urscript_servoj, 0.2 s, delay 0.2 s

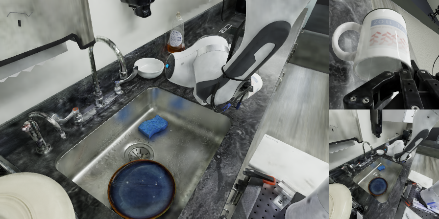R joints 17 13 -26 -137 -54 101 -78, 330 -261 117, -50 -77 -39, -74 15 66, 8. Camera 202 447 554, 43 -62 -65, -79 -60 5
servoj([0.3042, 0.2256, -0.4457, -2.3915, -0.9350, 1.7712, -1.3542])
rq_move(232)

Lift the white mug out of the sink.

servoj([0.2776, 0.3971, -0.4193, -2.2657, -0.8595, 1.7862, -1.4921])
rq_move(255)
